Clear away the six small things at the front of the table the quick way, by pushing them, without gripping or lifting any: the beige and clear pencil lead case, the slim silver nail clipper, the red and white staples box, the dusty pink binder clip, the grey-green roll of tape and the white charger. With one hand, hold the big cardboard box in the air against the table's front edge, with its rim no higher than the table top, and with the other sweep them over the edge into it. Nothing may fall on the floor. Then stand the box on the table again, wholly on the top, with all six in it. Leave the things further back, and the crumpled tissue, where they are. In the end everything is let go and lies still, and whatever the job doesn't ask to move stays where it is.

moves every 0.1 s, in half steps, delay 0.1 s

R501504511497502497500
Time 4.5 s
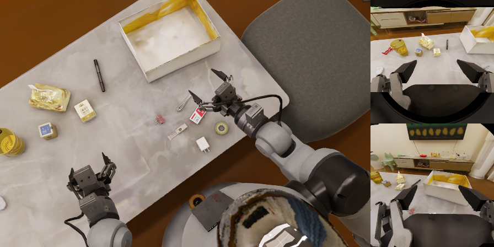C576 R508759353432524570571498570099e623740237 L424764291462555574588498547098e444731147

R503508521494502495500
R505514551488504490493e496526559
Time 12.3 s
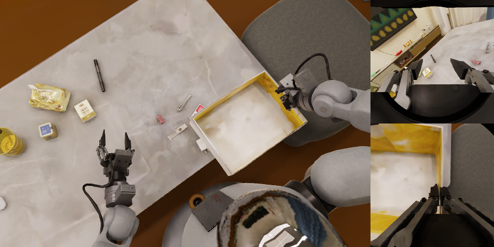C576 R584790343483593533580494560005e658667277 L444779318491526596584553494069e430732163

R576498386e485378430 L526544550508536538490
R582500381497496497496 L525546549507534539493
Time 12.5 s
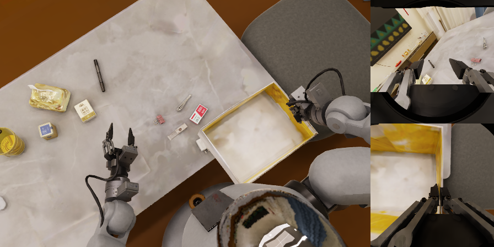C576 R591789332482592534579493561005e657657268 L447783323501521598575565485064e429734168

R577502390 L526544547505534538490
R572504396 L525542549506534536493
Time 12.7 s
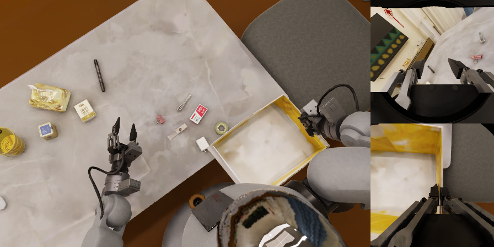C576 R599789322482592534578493562005e655648261 L451786328511519597563575478058e428736174

R548524426e487462497 L525544552508534538489
R535546448e503500531 L526546553507534539492
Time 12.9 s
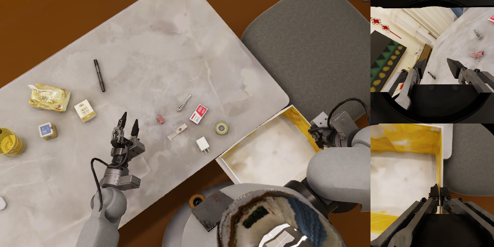C576 R604791314482593533579494561005e654644260 L455790334521518596549583474052e427738180

R510574475 L526546553507536539489
R499594489 L526544553507536539493
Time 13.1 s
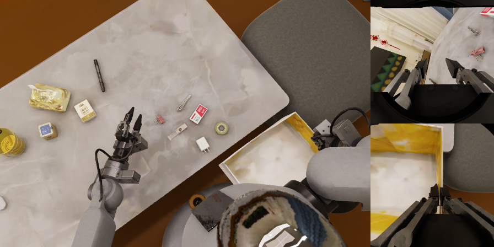C576 R606798311483593533579493561005e655648265 L459793339532519593533590471046e426740188

R489602501 L524548556507534539489
R493604499e507594604 L528548557508534538492
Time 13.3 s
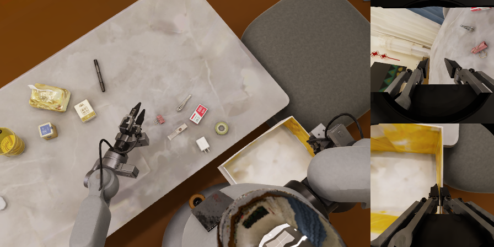C576 R604808312482593533579494561005e657657273 L463798344541521589516594470040e426741197

R492600504e495590613 L525546557505532535489
R489596504 L524546556505530532492
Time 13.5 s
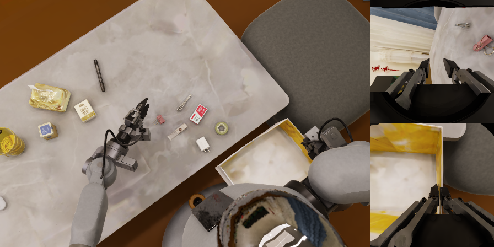C576 R603818312482593533579494561005e657667283 L467802350549525584500596472034e426741207

R487588510 L516534544505522525492
R486582514 L510530532502514520495
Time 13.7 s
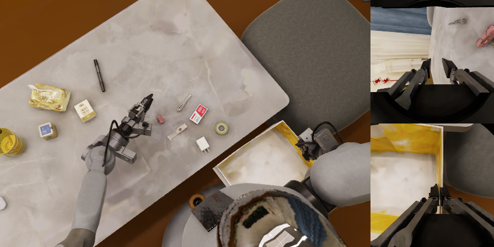C576 R601826313482593532579494561005e656675291 L470804355554527580489596475028e427741215

R476562507 L501522514501506511500
R470546496 L501506506
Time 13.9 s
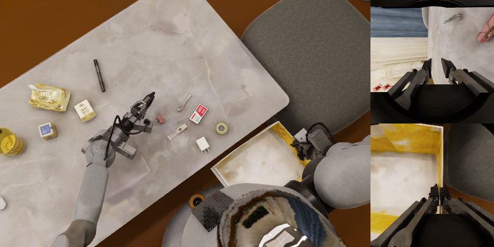C576 R599833315483593532579493561005e655683291 L470806357555529578484596476026e427741218

R444524470e512564409 L498506499e491490508
R427508453e511564390 Le490488510
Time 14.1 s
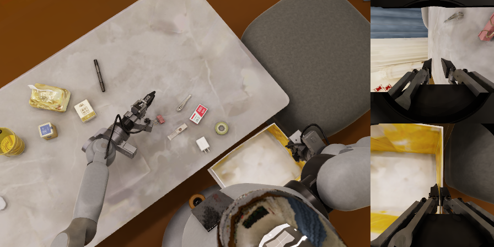C576 R596837312483593532578492562005e656689284 L470807357555529578484596476026e427740220

R410498442
R402494446 L496500499
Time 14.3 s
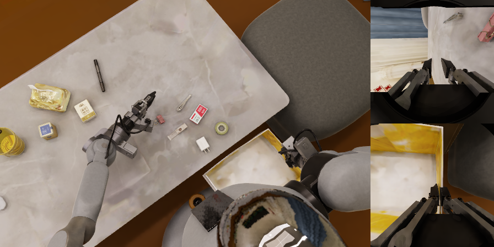C576 R588837307484593533579492561005e656696275 L470807357555529578483596476026e426740220

R421496451e488554410 L496500499
R439496460e486542403
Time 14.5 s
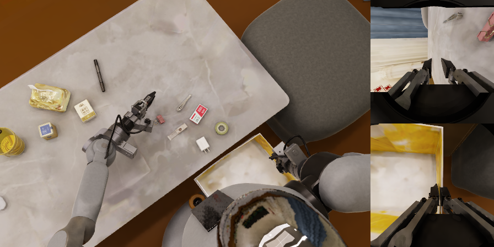C576 R580837301483593532578493562005e655701267 L470807357555529578483596476026e426739220

R471496484
R488496495
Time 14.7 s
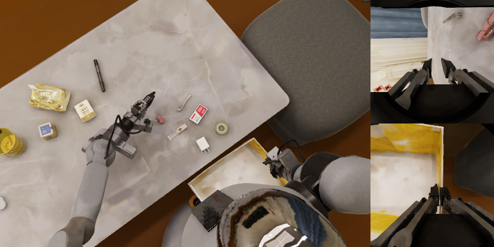C576 R577837299483593532579494561005e655704261 L470807357555529578483596476026e426739220

R496498502
R496498502
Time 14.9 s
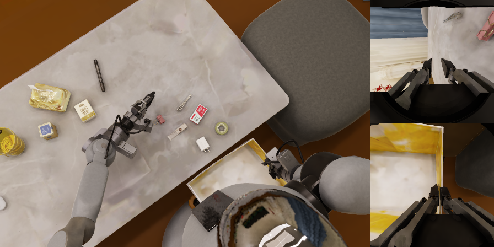C576 R577837299483593532579494561005e654704261 L470807357555529578483596476026e426739220

R496498502
R496498502
R497498500
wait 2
R492500509499496502496 L497522497
R485500519 L494542492
R490502515e491516464 L498562490497502500500
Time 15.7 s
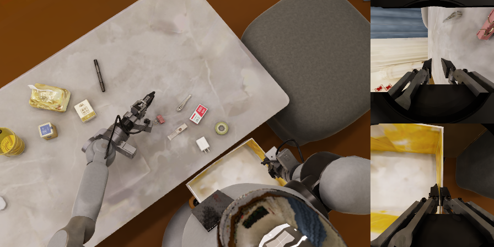C576 R575836301481593531578494563005e654705260 L469809357555528578483596477026e427740221

R498502506e489514444 L500570490
R506502499 L524548481497506500500
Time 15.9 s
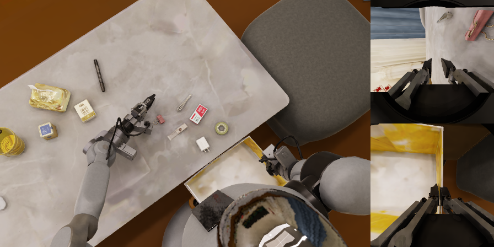C576 R574836301481593531577495563005e653706257 L470815356556529578483596477026e429741223

R508502499 L544526466497510500500
R504500498e494504466 L564508457500510500500e490496484
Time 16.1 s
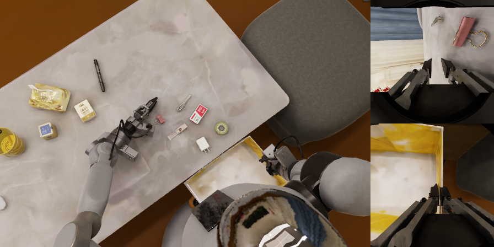C576 R574836302481593532578495563005e653707254 L473819353558530576482595476026e430742223

R505502497e490506458 L578500455501508498500e491498477
R505502497 L583500452500506497500
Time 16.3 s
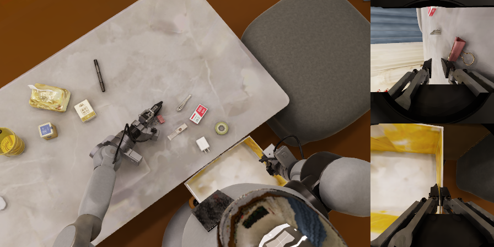C576 R574837301481593531578495563005e652707251 L480819349560530574481595477026e429742221

R506500499 L581496455
R505502497 L583498452
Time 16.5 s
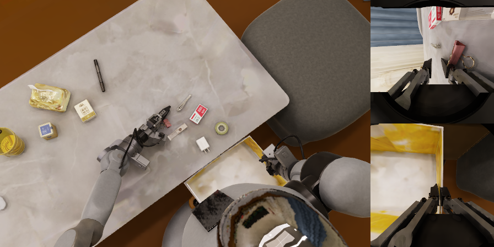C576 R574836302481593532578495563005e652708250 L487819345560530574481595477026e429743218

R503502497e493504476 L583496452
R503502497e492504472 L583496452501504498500
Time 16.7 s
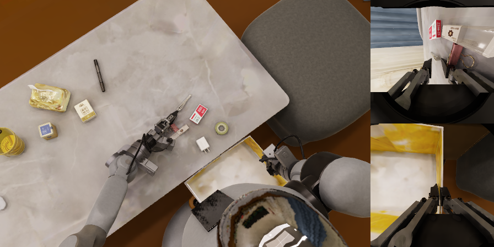C576 R574836302481593532577494563005e651708248 L494819340560530574482595477026e430744214

R505500497 L581498452500506500500
R507500498 L579498451500510500500
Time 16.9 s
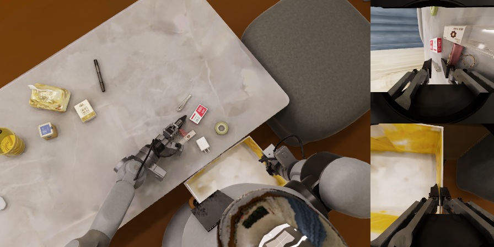C576 R574836302481593532578494563005e651708246 L502819336561530573481595477026e430745212

R504502495 L578496450500514497500
R503500497e496502483 L574498447498516499500
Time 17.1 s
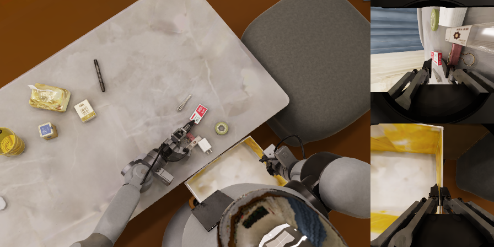C576 R574836302481593532578494563005e650708246 L510819331565530570480596478026e430745210

Re494502479 L571500445500516500500
R504500498 L571500442501516498500
